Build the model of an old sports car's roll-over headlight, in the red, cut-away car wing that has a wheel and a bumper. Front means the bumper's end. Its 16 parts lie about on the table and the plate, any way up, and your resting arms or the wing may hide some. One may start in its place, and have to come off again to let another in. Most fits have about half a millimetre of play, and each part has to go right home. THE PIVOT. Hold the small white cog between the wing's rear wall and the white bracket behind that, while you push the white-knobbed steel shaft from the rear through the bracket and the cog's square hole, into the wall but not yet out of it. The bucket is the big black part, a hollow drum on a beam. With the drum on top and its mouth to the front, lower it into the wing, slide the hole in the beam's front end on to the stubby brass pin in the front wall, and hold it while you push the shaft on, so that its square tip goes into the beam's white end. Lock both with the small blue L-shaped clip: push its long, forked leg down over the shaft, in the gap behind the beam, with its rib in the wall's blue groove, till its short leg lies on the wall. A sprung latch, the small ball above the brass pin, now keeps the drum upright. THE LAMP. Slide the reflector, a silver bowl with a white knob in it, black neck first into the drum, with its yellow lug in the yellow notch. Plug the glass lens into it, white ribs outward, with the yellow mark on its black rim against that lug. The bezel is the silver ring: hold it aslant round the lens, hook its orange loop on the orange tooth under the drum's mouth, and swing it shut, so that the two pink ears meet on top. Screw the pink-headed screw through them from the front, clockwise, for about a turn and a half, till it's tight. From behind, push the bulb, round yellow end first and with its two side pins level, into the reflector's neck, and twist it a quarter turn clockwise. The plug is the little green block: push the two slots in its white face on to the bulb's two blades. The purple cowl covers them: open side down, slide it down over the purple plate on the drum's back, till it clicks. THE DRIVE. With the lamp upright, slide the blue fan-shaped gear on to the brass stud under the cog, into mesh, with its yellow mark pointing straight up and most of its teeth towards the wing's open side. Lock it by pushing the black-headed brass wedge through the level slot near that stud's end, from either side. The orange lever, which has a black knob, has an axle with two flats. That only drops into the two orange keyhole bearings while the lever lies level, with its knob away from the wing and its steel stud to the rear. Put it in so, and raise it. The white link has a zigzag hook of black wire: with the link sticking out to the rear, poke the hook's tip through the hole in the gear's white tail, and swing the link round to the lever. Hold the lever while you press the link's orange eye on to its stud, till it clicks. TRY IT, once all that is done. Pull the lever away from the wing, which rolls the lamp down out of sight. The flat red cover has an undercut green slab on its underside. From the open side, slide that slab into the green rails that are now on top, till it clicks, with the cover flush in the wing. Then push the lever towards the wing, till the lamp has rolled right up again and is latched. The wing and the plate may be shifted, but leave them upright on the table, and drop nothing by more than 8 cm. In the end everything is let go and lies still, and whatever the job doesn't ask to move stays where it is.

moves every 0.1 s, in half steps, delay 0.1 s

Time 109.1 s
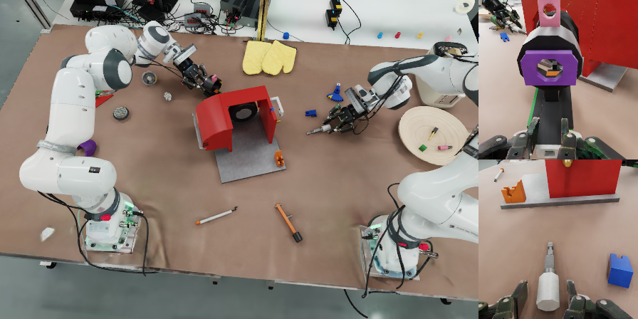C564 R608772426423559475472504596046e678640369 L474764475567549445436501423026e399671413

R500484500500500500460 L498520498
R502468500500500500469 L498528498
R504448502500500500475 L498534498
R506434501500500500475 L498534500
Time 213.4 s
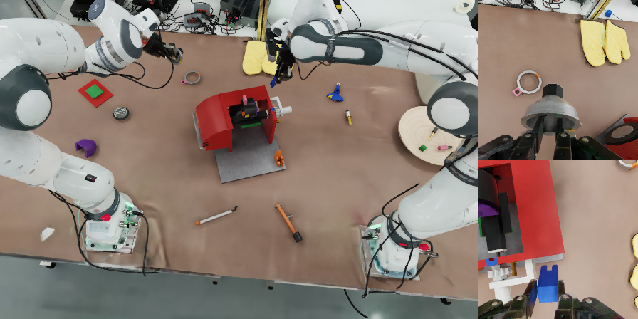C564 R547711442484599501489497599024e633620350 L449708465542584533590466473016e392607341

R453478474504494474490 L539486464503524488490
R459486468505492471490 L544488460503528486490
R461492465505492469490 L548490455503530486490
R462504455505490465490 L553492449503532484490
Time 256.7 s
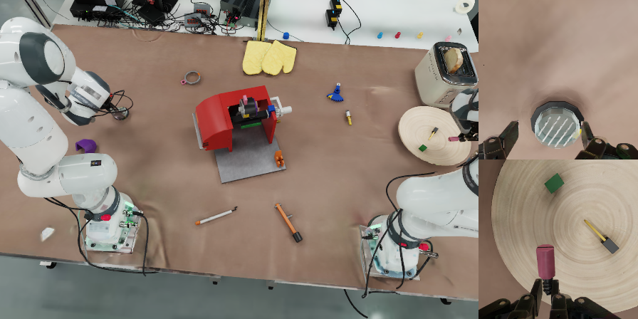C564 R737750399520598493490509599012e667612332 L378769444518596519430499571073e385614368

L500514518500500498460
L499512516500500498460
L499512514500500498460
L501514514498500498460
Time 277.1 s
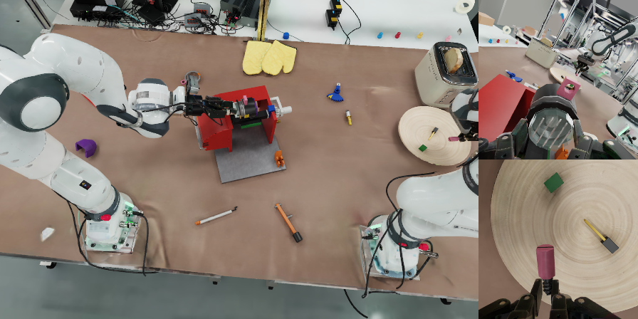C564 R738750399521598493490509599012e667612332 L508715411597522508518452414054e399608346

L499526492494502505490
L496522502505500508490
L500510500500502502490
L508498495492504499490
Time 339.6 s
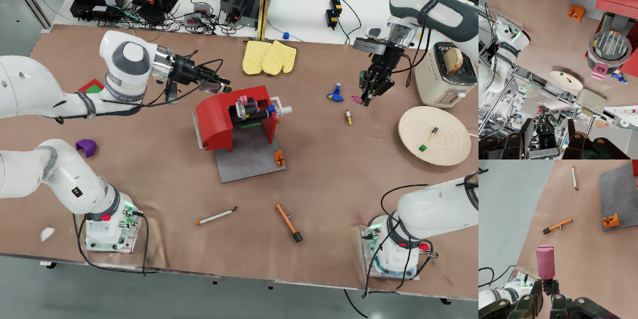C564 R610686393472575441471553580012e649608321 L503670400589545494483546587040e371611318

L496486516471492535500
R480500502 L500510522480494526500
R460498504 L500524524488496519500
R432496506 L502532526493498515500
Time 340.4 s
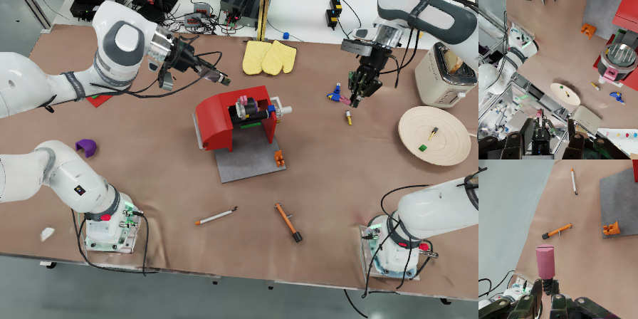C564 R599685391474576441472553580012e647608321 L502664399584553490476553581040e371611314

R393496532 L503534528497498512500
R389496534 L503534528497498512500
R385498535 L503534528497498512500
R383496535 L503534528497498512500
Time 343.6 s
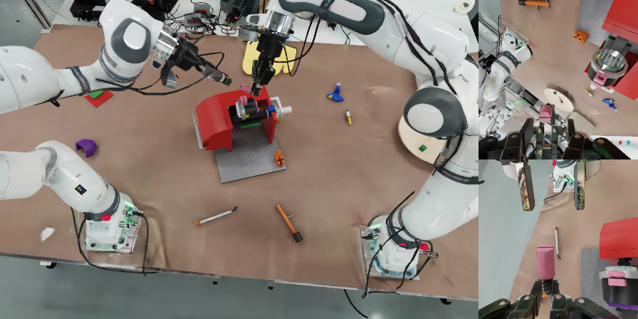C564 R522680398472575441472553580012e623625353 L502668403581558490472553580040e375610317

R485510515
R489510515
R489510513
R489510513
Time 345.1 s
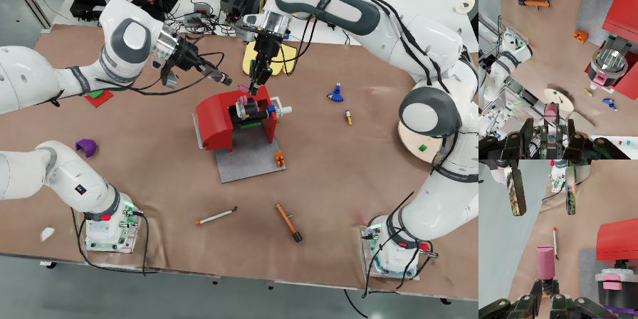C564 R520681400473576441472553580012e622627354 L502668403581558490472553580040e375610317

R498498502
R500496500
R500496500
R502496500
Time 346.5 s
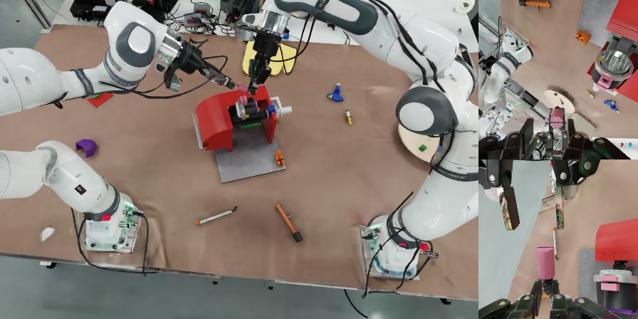C564 R520681400473576440471553580012e621629356 L506671400581558490472553580040e376609318

L545534510
L543528512504498496500
L537522513504498496500
L537518513504498496500
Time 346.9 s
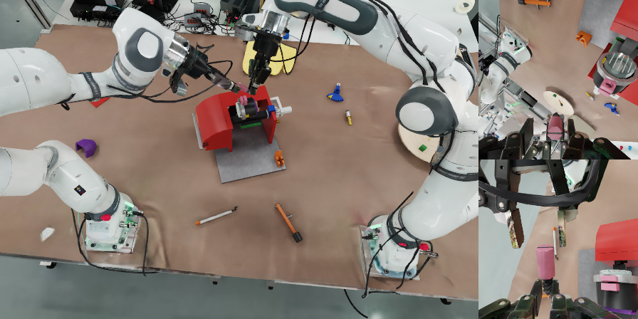C564 R520681400473576440471553580012e621629356 L509674400581558490471553580040e378609320

L539518512504498496500
L541518512503498494500
L539518512503498494500
L535516513504500496500
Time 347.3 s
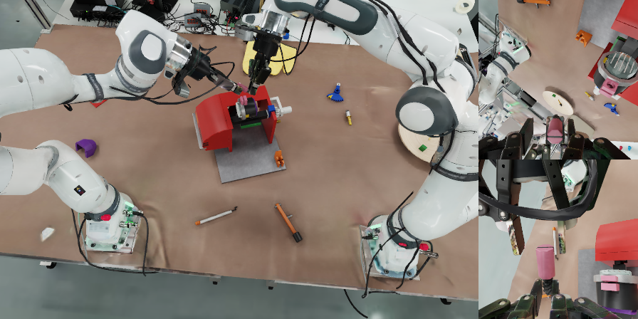C564 R520681400473576440471553580012e621629356 L510675399581558491471553580040e379608321

L530514515
L528512516
L526512516
L525512514
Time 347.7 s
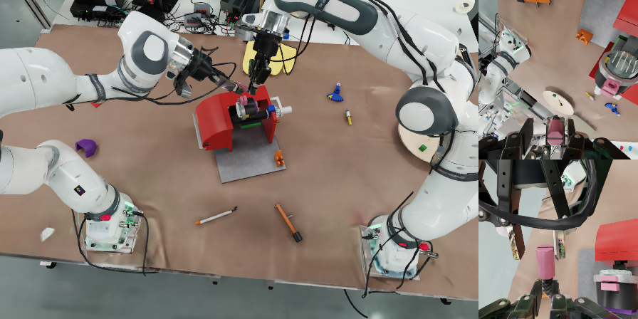C564 R520681400473576440471553580012e621629356 L511675400581558491471553580040e380608322

L525512514
L525512514
L525512514
L525514514
L523512512
L517510508
L513504507
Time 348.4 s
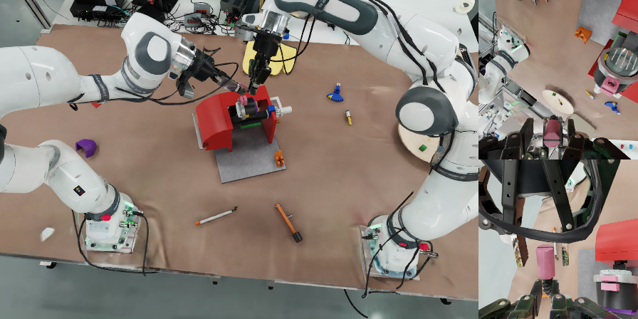C564 R520681400473576440471553580012e621629356 L513676401581558491471553580040e381608323

L509500505
L506500503
L506500503
L506500503
L506500503
L506500503
L506500503
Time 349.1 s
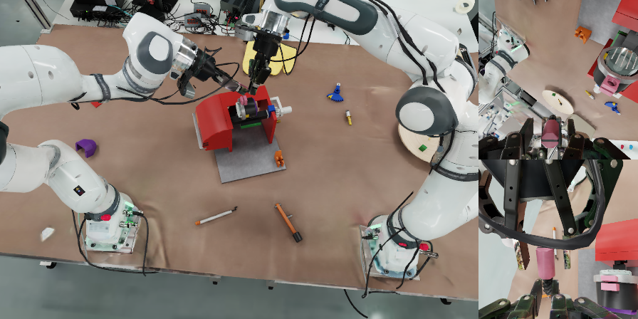C564 R520681400473576440471553580012e621629356 L514676401581558491472552580040e382608324

L506502501
L504502502
hold
hold
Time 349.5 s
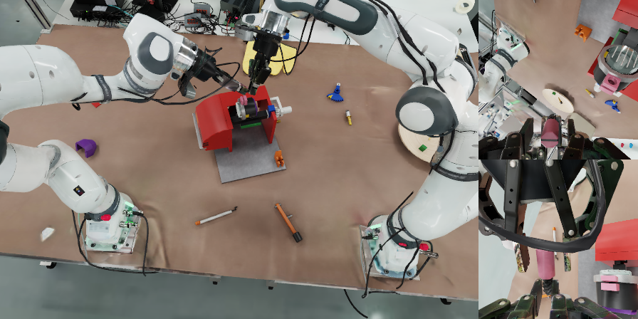C564 R520681400473576440471553580012e621629356 L514677401582557491472552580040e382608324

hold
hold
L502500500500500498460
L502500500500500498460
L500502500500500500462
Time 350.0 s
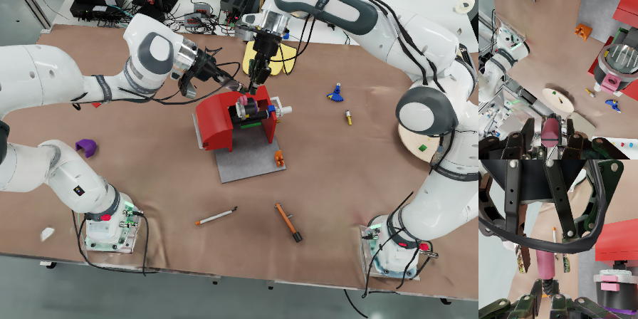C564 R520681400473576440471553580012e621629356 L514676401582556492472553580023e382608324

L500502500500500500477
L500502500500500500482
L500502500500500500482
R500500500500502500519 L500502500500500500482
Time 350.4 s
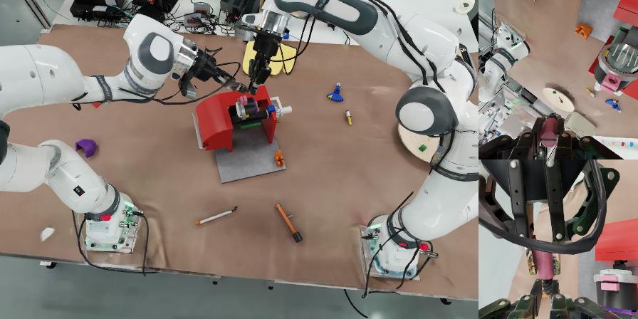C564 R520681400473576440471553580012e621629356 L514676401582556492472553580018e382608324

R500500500500502500519
R500500500500502500519
R500500500500500500512
R503492506
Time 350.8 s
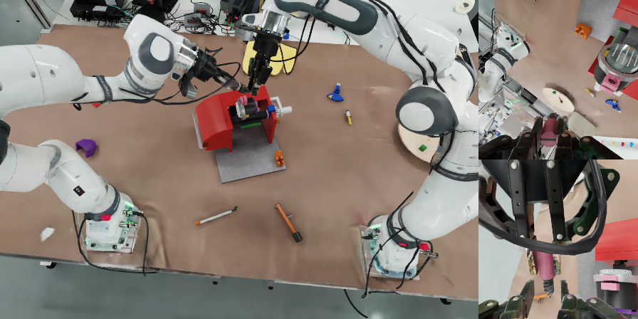C564 R520681400473576440472553580031e621629356 L515677401582557492472553580017e382608324

R505482512
R521468528
R534458545
R556468559500500498509
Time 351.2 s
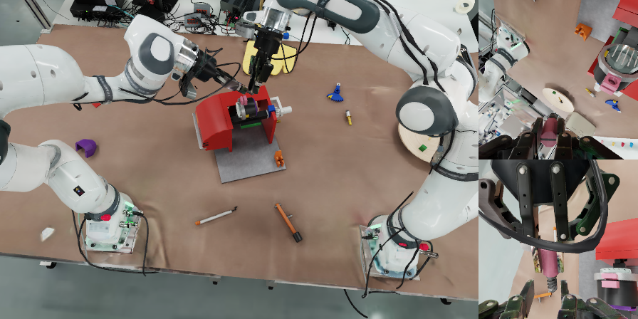C564 R522677402473576441472553580031e622629356 L515677401582557492472553580017e382608325

R566482566500500496509
R553498553500500496508
R553520547499498494500
R556536541499494492500
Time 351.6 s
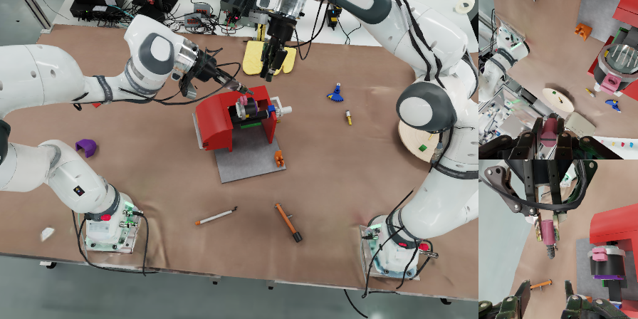C564 R532674409474577441475553581040e624630359 L515677401582557492472553580017e382608325

R564546540501492490500
R570554540501488492500
R574556539501486494500
R576558537499484494500
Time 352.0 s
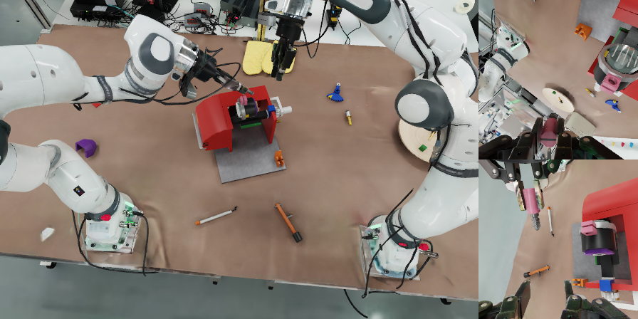C564 R541680414480578441477555580040e625631361 L515677401582557492472553580017e382608325

R559548529500486496500
R559550527500484498500 L496496500496498498490
R561552526500482498500 L494496501492496497490
R571558528500480498500 L492496499489494495490
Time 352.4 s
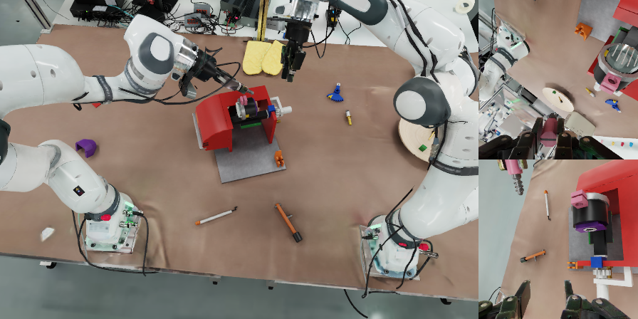C564 R551687419486579440476556579040e626633363 L515677402582556492472553580017e382608325

R558550523500482500500 L492498497489496495490
R560552523500480502500 L487500493485494493490
R567554524500478502500 L485500491481494492490
R575558525500476504500 L481502490479492492490
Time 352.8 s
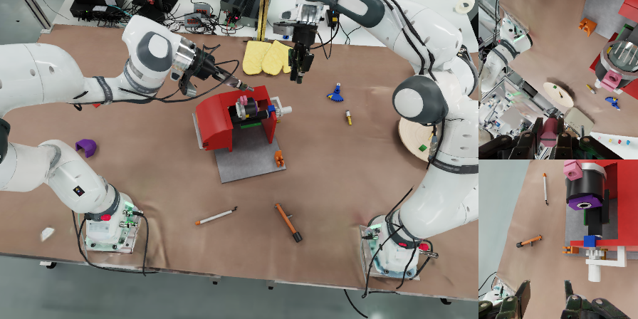C564 R561694423492580440472556578040e627634365 L514675403585553493471558576017e382608325

R562548520498480504500 L481502488481496494490
R562550520499478506500 L479500486479494492490
R566554522501476506500 L479498486475494488490
R573560525503472508500 L476496484471492487490
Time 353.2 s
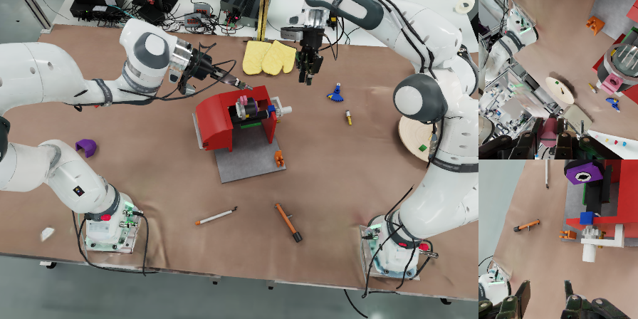C564 R570700427497580440465555575040e629635367 L513675405587548492470565570017e381608325

R560552521503478506500 L476496482475494488490
R558554523503476510500 L476496482475494488490
R561556526505474512500 L476494482473492488490
R569562530507472513500 L474494480471492487490
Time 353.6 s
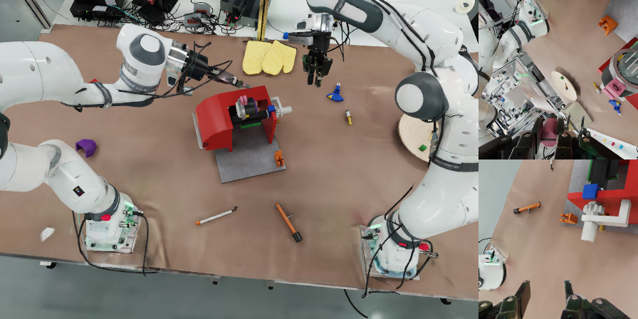C564 R580706430502580440456554572040e631636368 L512676406591542492471575560017e381608326

R559554525507476511500 L476494480475494488490
R561556525507476511500 L476494478473494488490
R565556524509474513500 L476492478471492487490
R573558525511470515500 L474492478467492487490
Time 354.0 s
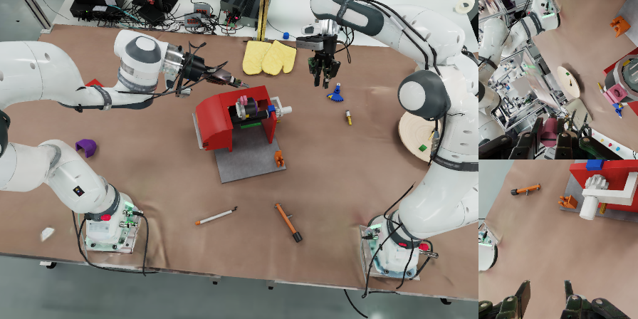C564 R590715435505582444446549568040e634635369 L510676407594534492474583549017e380608327

R562548518509474513500 L476492478473494488490
R568544516511472513500 L476494478471494489490
R570544516515470513500 L476492478469492487490
R578548517517468514500 L476494478466492485490
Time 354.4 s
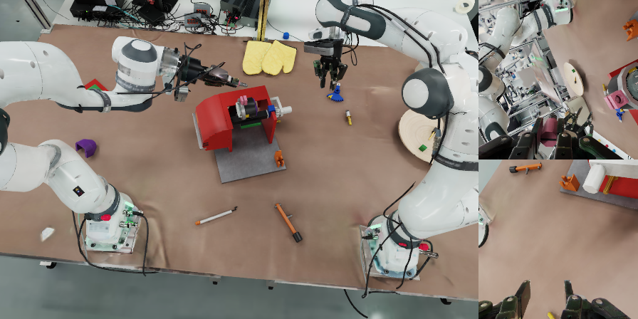C564 R599723440506585448435543563040e637635369 L508676407596528493477590537017e379608327

R563536508515474513500 L478494478473494488490
R567538508515474513500 L478496478471494489490
R571540509519472514500 L478496480467494487490
R578546515521468514500 L478496480464492485490
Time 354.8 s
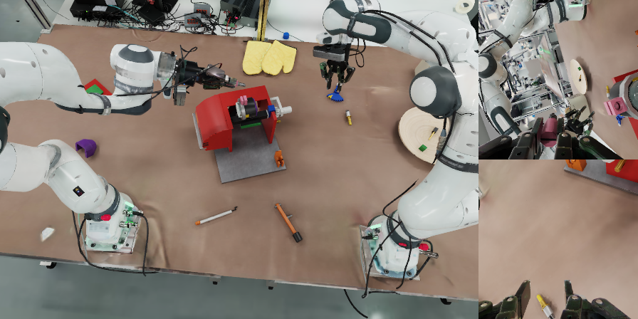C564 R607729443506589454428535559040e640632367 L507677408597522494480594527017e379608328

R584550514525466514500 L476500482462492485490
R586552514527466514500 L476504484460492486490
R581548511525468514500 L478504484460492486490
R581546509527468512500 L480508484458492484490
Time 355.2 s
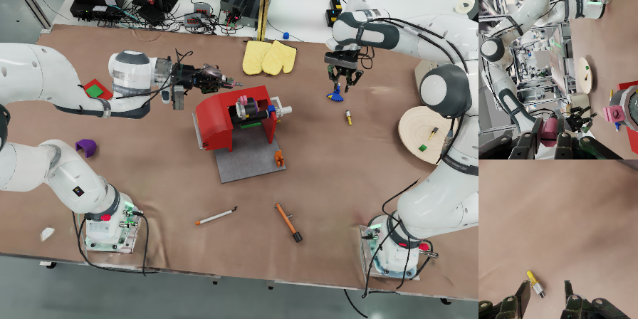C564 R619738449505595468417522551040e645628364 L504678409599514498486599508017e378608328

R581546511531468511500 L481512486458492484490
R575542509529470509500 L485514485460494486490
R577542507531470507500 L485520487461492488490
R579542509533470507500 L487524489457492486490
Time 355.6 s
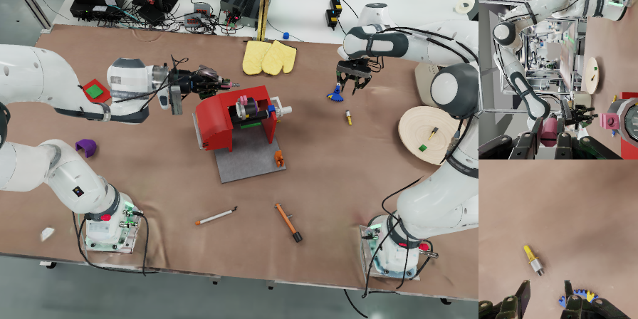C564 R629745453503598480411512544040e648625361 L502680409600508501492599493017e378608329

R571536507531474505500 L489524489461494488490
R567532504530476503500 L489532489457492486490
R563530504530476501500 L487538493451492487490
R544516498522482500500e526484476 L487546491446490485490
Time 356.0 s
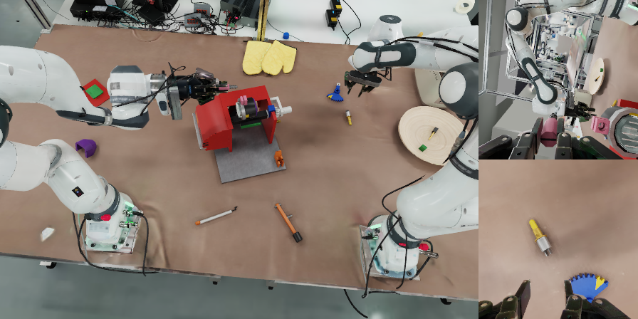C564 R638752457501600496406502535040e651623358 L500684409600503507499597475017e378608330

R529506491514486499500e522486480 L487552491444490485490
R515494489506490499500 L487558489442488485490
R507488489504492500500 L487562487443488487490
R505488491504494500500 L489562485445488487490
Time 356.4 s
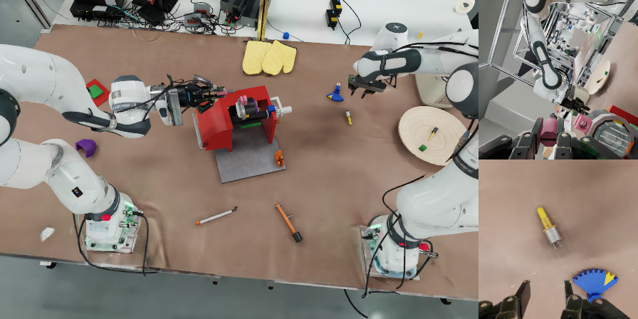C564 R642754458501600502405500531040e654623358 L498691410599499515508587452017e381607333

R505490489504494498500 L491556485449490489490
R505492489504494498500 L495544484457492490490
R507492489504494498500e513490487 L503534488467496491490
R507492489504494498500e515492487 L507524489477498492490
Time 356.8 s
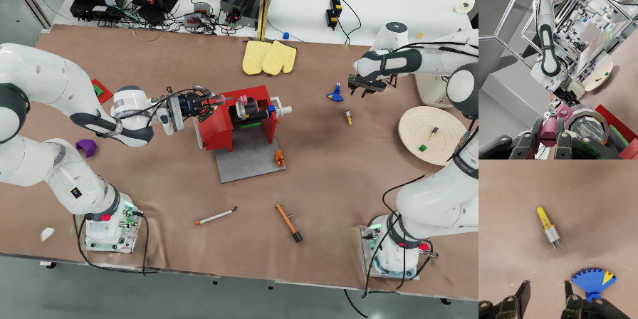C564 R642754458501600502405500530040e655623357 L497701409597500523515574434017e384607337

R507494489 L511518489481500494490
R509496489 L511516489485502493490
R507496489 L515512491487502493490
R505496489 L520508494491502495490
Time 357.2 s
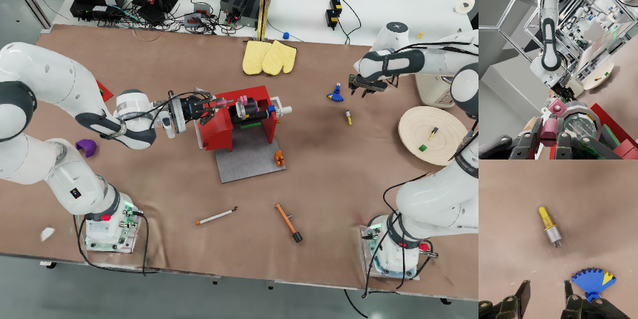C564 R642753458501600502404500528040e656622357 L498703409597501524517570431017e387607339

R505496489 L522506496491504495490
R505496491 L522502496493504495490
R505496491e511494491 L518498494493504495490
R505496491e511494491 L514498495494504497490
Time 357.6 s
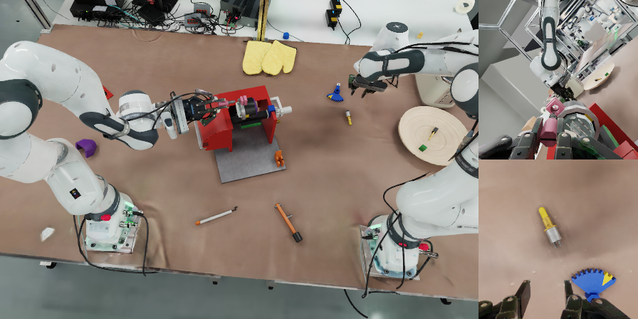C564 R642753458501600503404500528040e657622357 L499704409597500524517569430017e388607340

R505496491 L511498493496504496490
R507498491 L509496491496504496490
R507500491 L509498491494504497490
R505500491 L509498491494504497490
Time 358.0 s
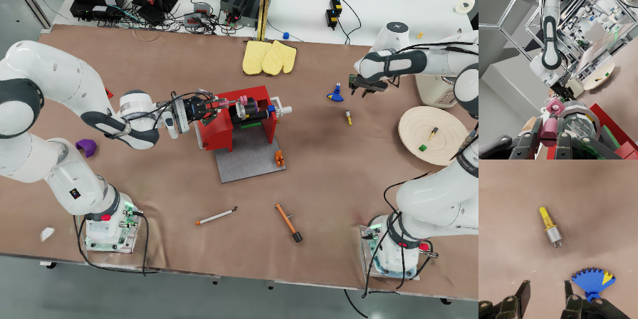C564 R642753457501600503404500528040e658622356 L499704410597500524517569430017e389607341

R503498494 L509498491494504497490
R502496496 L509498491494504497490
R500494498 L509498491494504497490
R500494498 L507498491496504496490
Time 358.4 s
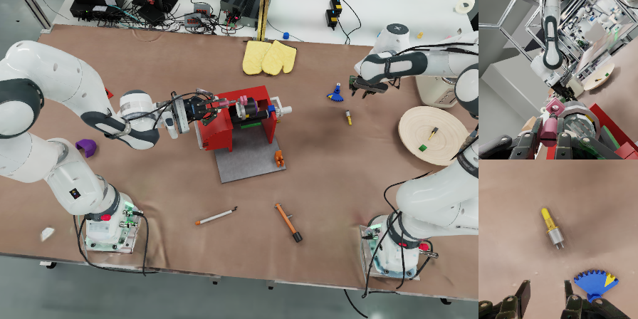C564 R643754456501600503404500528040e658622356 L500704409597500524517569429017e389607341

L505500493
L502500496
hold
hold
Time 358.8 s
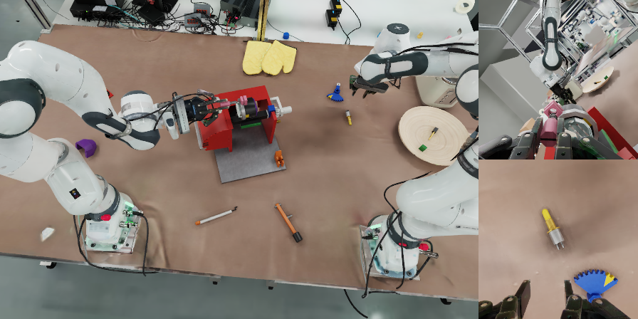C564 R643753456502600504404501528040e658621355 L500704408597500523517568428017e390607341

hold
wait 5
R498506500498496504494 L504500504
R498508496499490508494 L509500505498500500490
R493512491499478514494 L514500505
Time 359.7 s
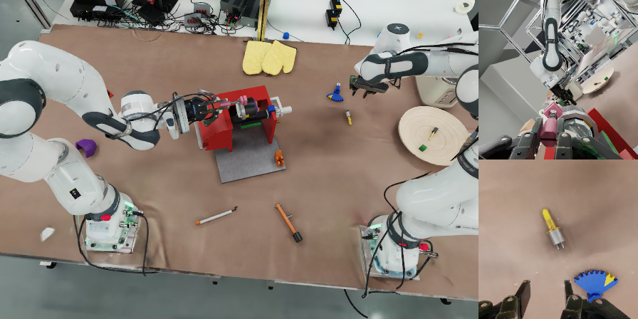C564 R643753456502600504404501528037e658621355 L501704408597499523517567428017e390607341

R488518483500470518500 L517502506
R484520479500462524500 L521504508
R482522476501458528500e612524500 L523504510
R478524476501456530500 L525504512
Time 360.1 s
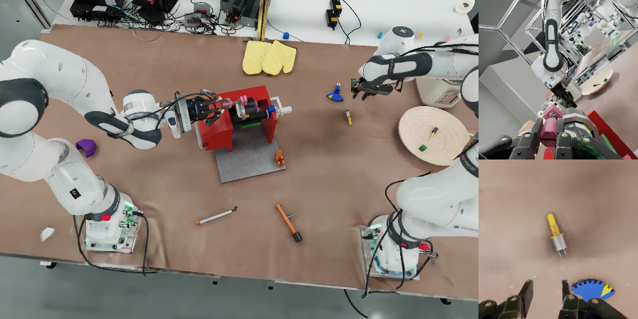C564 R642754452494600503401494513033e665622354 L503704409598499521516567428017e391607342

R482528482501454532500e699576502 L527502512
R481532486501454534500e711602502 L525502510
R475534490502458538500 L521502508
R469536495501472532500 L518502502
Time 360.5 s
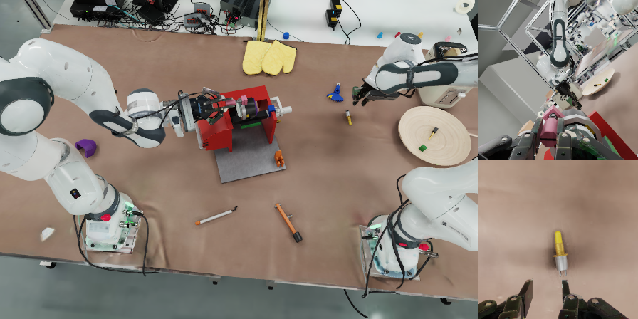C564 R643757447487599502401488493033e682627352 L505704410598499522517567428017e393607343

R465536495498482526500 L518504500502498502490
R469532495497490516500e581582511 L518504500
R474522496499492510500e563568508 L518504498504498504490
R480514498499496508500 L520504498506498503490
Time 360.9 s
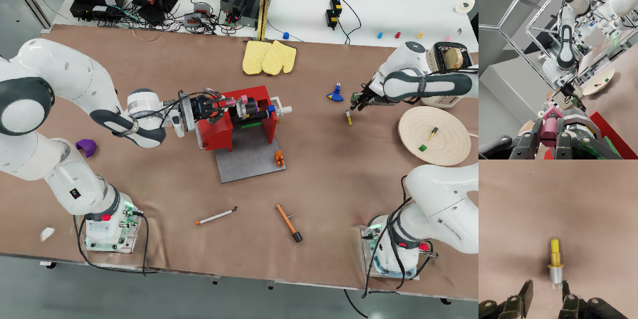C564 R640763445478598501404479484034e698637352 L505704410598499522517567428017e393607343

R486510499497500508500 L520504498506498503490
R492506501497500506500e552558497 L520500502498498500490
R494504501497500506500e554560497 L521496506492498499490
R490500503497502506500 L520498504496498498490
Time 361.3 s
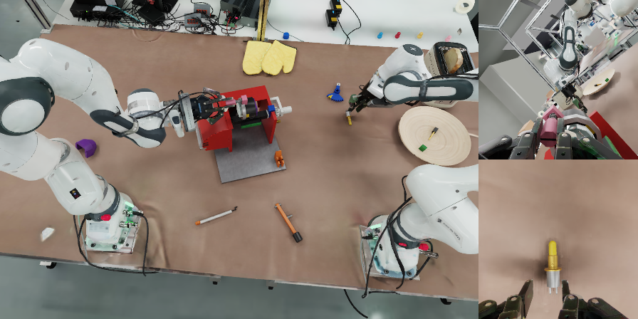C564 R639764444478598501404479482034e702641352 L505704410598499522517567427017e393607343

R490500505497502510500 L520500502500498502490
R493502507497502508500e542554498 L520500502
R495502507497502506500e536548501 L520500502
R493500507495502507500 L520500502
